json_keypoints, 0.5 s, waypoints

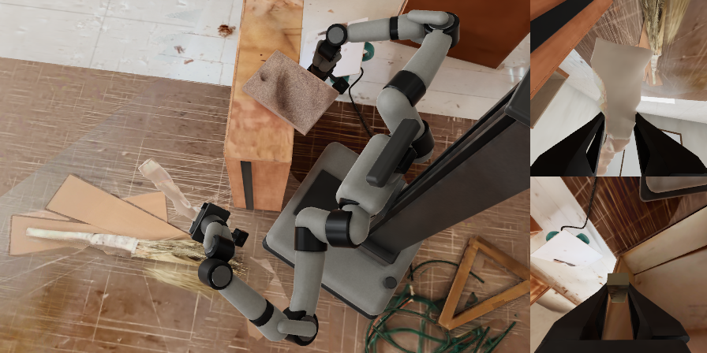R 328 -306 372, 8 -13 -99, 12 99 -12, 28. L 334 324 560, 62 -14 -77, -8 97 -24, 40. Camera 42 448 1743, 17 -25 -95, -83 -55 0
{"right": {"points": [318.1, -290.3, 490.3, 325.3, -329.8, 374.7, 330.9, -282.2, 368.9]}, "left": {"points": [259.9, 340.4, 652.5, 331.9, 353.0, 552.7, 336.8, 295.2, 566.8]}}

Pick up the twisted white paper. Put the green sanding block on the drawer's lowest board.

{"right": {"points": [358.5, -277.3, 341.3, 378.4, -290.8, 223.3, 380.9, -270.9, 223.1]}, "left": {"points": [262.6, 195.7, 776.3, 333.7, 186.6, 679.6, 328.2, 167.4, 679.4]}}
